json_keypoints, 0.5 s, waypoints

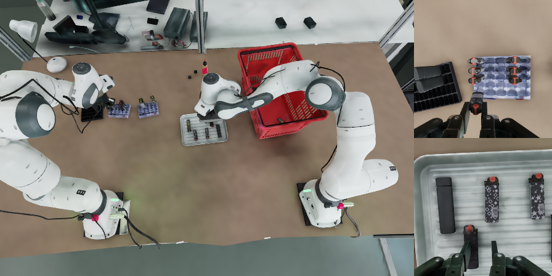R 437 -11 27, -6 5 -100, -7 100 5, 33. L 513 549 107, 10 14 -99, -11 -98 -15, 19. Camera -175 15 1166, 41 -1 -91, -5 -100 -1
{"right": {"points": [443.6, -16.7, 146.2, 438.5, -37.3, 25.1, 434.7, 15.3, 27.9]}, "left": {"points": [500.6, 532.5, 224.7, 510.6, 529.7, 103.6, 515.1, 568.4, 109.4]}}

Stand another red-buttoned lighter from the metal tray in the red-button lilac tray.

{"right": {"points": [458.1, -24.6, 151.9, 460.0, -51.1, 31.9, 456.2, 2.1, 31.9]}, "left": {"points": [505.4, 536.7, 222.1, 517.4, 546.0, 102.6, 519.5, 565.8, 106.0]}}
